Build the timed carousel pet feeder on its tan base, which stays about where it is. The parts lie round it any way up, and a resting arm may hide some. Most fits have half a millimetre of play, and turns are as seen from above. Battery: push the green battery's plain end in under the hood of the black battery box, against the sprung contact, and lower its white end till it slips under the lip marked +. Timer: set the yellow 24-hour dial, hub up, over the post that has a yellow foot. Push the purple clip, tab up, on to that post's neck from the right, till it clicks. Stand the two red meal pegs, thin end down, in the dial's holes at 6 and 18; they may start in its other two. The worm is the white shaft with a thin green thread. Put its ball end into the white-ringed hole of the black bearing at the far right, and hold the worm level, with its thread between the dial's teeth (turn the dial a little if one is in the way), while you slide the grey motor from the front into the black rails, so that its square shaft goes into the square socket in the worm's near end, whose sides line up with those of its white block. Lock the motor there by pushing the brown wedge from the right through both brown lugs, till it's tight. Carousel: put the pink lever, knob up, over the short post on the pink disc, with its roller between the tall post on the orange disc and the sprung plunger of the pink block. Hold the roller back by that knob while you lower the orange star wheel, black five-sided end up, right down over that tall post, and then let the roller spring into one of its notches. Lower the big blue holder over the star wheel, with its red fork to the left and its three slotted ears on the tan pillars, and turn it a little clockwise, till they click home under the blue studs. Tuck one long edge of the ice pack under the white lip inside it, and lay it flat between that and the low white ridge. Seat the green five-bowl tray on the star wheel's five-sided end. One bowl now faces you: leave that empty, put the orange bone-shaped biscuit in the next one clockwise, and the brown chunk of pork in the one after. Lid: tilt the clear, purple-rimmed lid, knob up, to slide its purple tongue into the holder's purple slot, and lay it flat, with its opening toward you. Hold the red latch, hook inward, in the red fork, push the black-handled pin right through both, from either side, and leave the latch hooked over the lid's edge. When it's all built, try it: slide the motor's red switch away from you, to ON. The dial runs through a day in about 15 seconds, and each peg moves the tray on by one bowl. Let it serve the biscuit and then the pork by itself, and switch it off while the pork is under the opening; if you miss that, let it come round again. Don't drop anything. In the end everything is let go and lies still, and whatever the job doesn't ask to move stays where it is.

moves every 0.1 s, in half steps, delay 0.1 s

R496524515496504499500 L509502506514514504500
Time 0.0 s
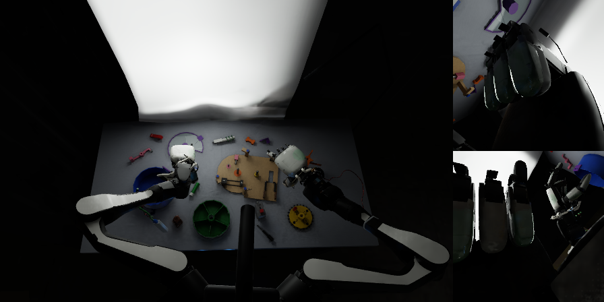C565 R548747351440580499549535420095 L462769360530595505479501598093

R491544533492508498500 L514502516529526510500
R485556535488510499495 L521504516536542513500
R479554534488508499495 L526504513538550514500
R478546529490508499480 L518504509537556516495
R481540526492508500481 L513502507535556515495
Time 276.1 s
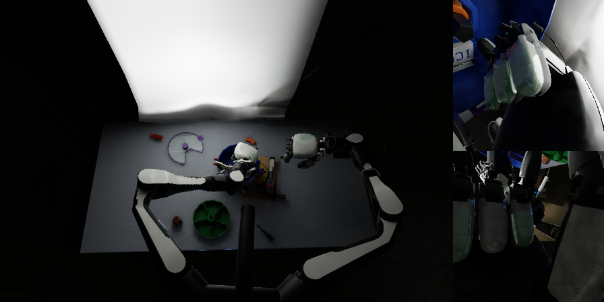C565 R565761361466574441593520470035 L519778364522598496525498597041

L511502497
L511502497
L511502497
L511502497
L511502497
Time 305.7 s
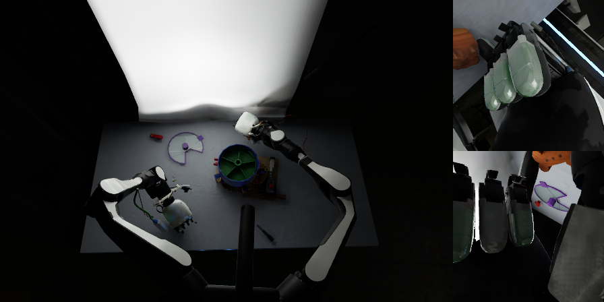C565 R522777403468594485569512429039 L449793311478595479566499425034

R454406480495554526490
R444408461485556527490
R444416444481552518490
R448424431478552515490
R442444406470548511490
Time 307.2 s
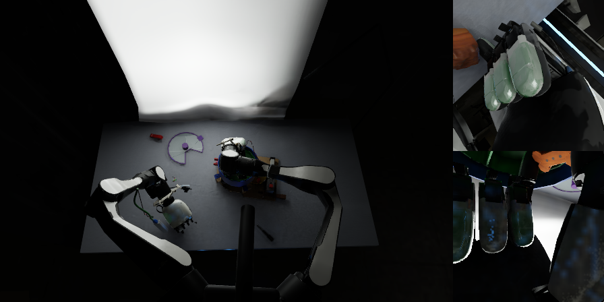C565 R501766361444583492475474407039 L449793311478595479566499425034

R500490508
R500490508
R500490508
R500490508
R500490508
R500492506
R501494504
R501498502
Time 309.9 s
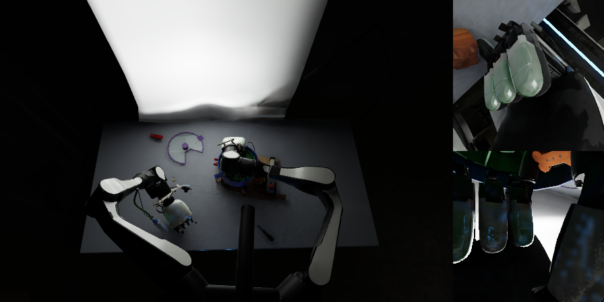C565 R500768364441581496475477406039 L449793311478595479566499425034

R501524490
R500500500500500500490
R500500500
hold
R499502498
R499498496500494500490
R499492496500490500490
R497486495499488502490
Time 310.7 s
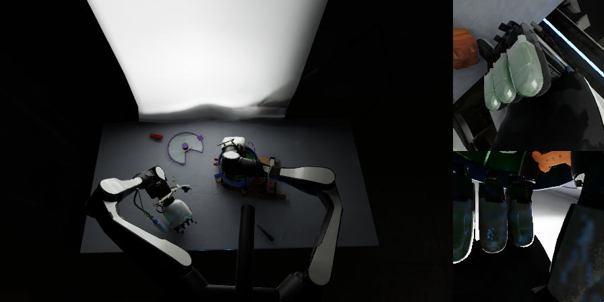C565 R500768364442581495476477406039 L449793311478595479566499425034

R498490493501480502490
R496494491503470503490
R499498489501466502490
R501500490501466504490
R500504492501468504490
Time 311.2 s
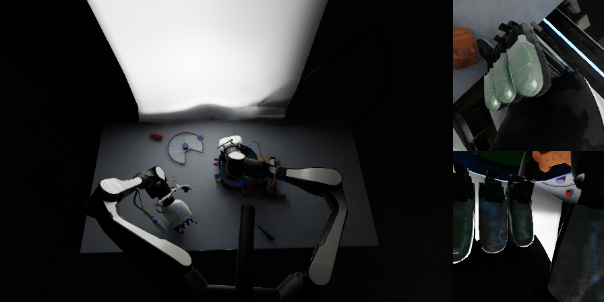C565 R499766362443580481501478402039 L449793311478595479566499425034

R500506492501470504490
R502512492501480502490
R502516494501488502490
R502520494500488500490
R503514495498492499490
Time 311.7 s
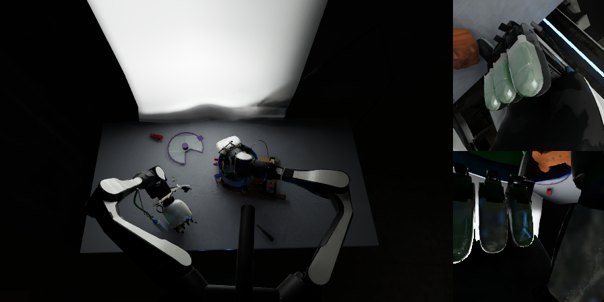C565 R498768361445579474518480404039 L449793311478595479566499425034

R503508495
R502504499
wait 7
R500502500
R500504500
R500504500500500500514
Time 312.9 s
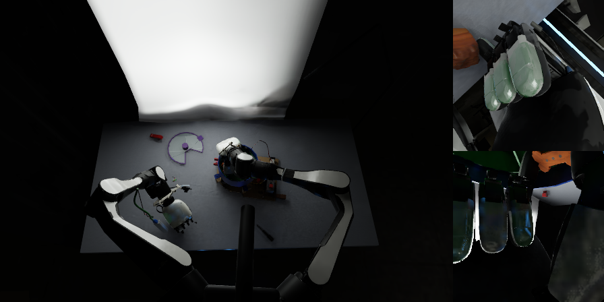C565 R499770360446579471520479404039 L449793311478595479566499425034

R500502500500500500508
hold
hold
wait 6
R502500501500500500508
R502500501500500500508
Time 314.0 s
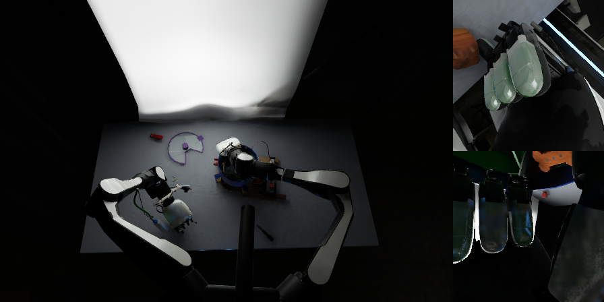C565 R499770361446579471520479404040 L449793311478595479566499425034

R500500500500500500507
R498500499500500500506
R500500500500500500506
R500500500500500500506
R500500500500500500505
R500500500500500500505
R500500500500500500505
R500500500500500500505
R504478499500500500505 L498474499
R508454500500500500505 L500446500
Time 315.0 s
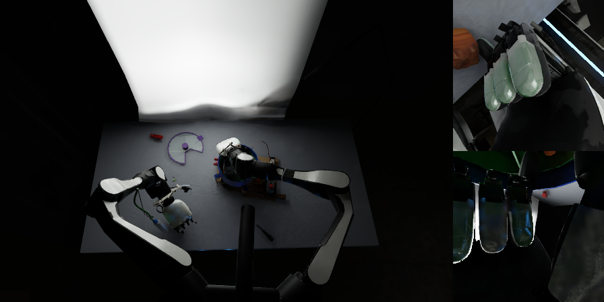C565 R499770360446579471520478404043 L448792311477595479566500425034

R520424501504502501505 L511422515500490500490
R531406500507502504505 L519414530498480501490
R572424525519510513500 L544420561501466498490
R605448550531520523500 L565426585502458494490
R641480560534524519494 L579436601504456491490
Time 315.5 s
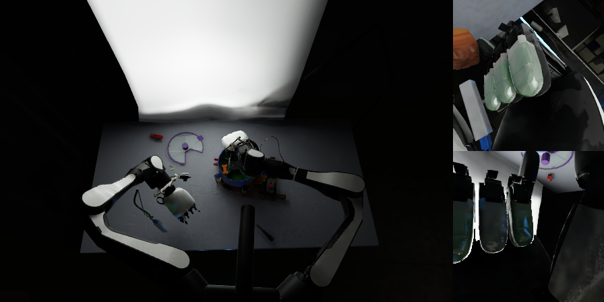C565 R508753364438576483517492402043 L456773320480594471581499441034

R658500558532524512494 L582444606504458491490
R661520542526522505488 L584450607504460491490
R662530530521520499489 L588450608503460490490
R649540514516516496492 L590454608503460490490
R641544506511514490500 L594456607503460490490
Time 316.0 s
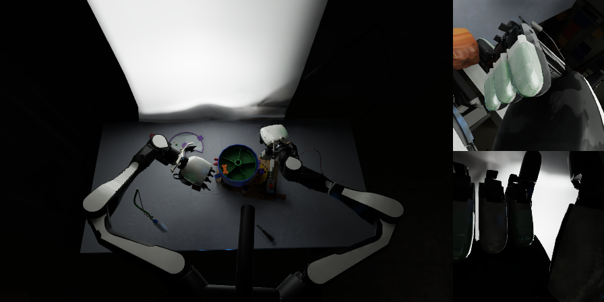C565 R538755375430571510501515401034 L472762342495594467596495471034

R611538496505510487500 L597464604501460490490
R584530495503506488500 L601470605500460492490
R545516495502504494500 L604484602500460494490
R521508497 L607494598502460494490
R504502499 L587520577497464497490
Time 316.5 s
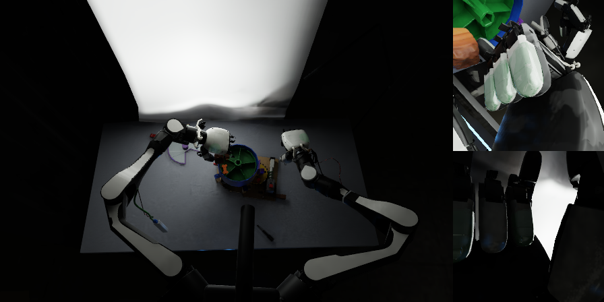C565 R556761375435574517496519402033 L496755369514593467599489512034

L568538557496470499490
L536552528496484501490
L514554508498494501490
L504532501
L500512500
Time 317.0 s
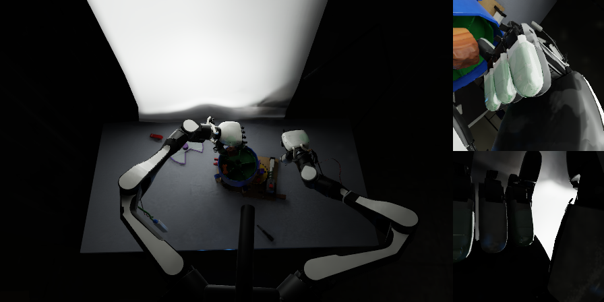C565 R557761375435574517496519402033 L505764376518593468596489524034

hold
hold
hold
L502504501
L502510501
L502512501
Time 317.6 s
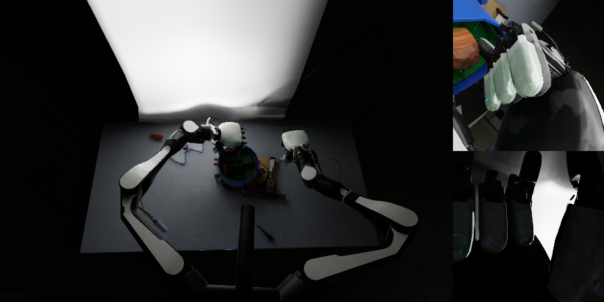C565 R557761375435574517496519402033 L505765377519593468596489525034

L501514498
L501516498
L500516500
L498516499
L498520501
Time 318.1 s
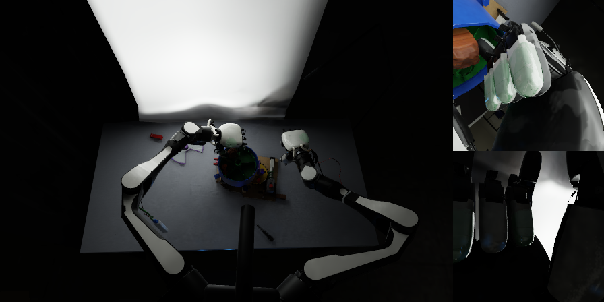C565 R557761375435574517496519402033 L506767376520592467596488525034

L496520501
L493516502
L500500500500500500490
hold
hold
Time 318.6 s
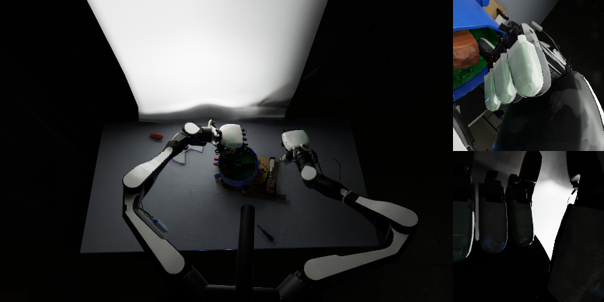C565 R557761375435574517496519402033 L507768376521592467596487525034

hold
L498502501500490508490
L496500501500480516490
L496498501501478521490
L496496501503478519490
L495496503505478520490
L496496501505478522490
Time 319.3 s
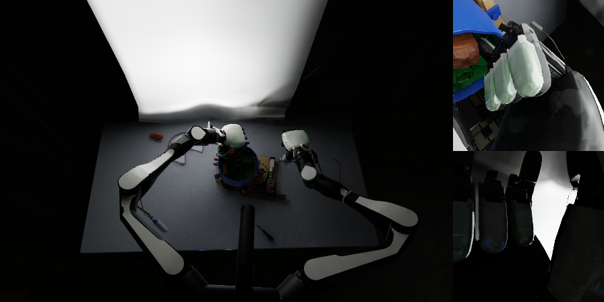C565 R557761375435574517496519402033 L505769376514593467591502542034

L493498502505480522490
L493500504507482520490
L493506502506488516490
L496508501506494510490
L498506499
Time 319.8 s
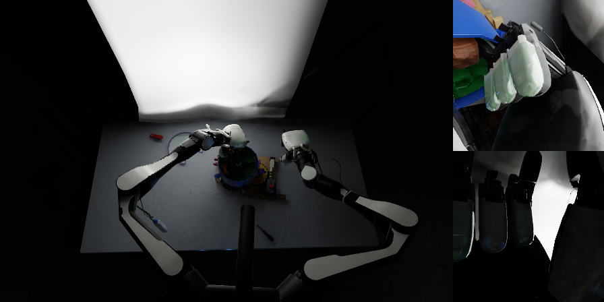C565 R557761375435574517496519402033 L503770376504595470580515558034

hold
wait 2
L501504498
L501504496
L501504496499500502515
L503502497498502501515
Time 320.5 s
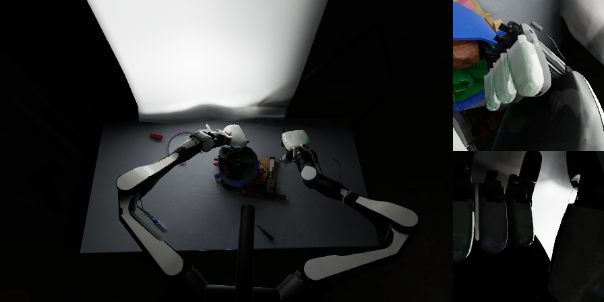C565 R557761375435574517496519402033 L503770376504596471579515559034

L503502497498502499511
L503502497498500499507
L501500498500500500505
hold
hold
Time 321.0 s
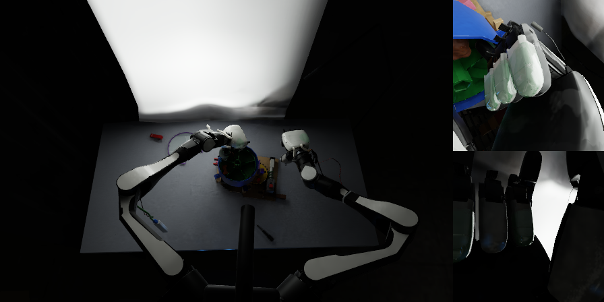C565 R557761375435574517496519402033 L504770376503596471580515558038

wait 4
L500480500
L500458500
L493432504501500498500
L481420508503500497500
L449448522509504490500
L421480535514506485500
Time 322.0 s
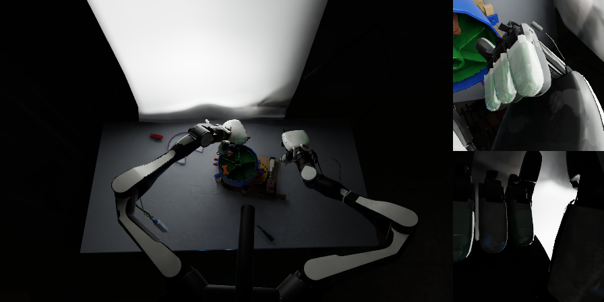C565 R557761375435574517496519402033 L502757377504597475584510554038

L394520541509498488500
L381544545510492494500
L381560543509488498500
L387566539508488500500
L387570537509486504500
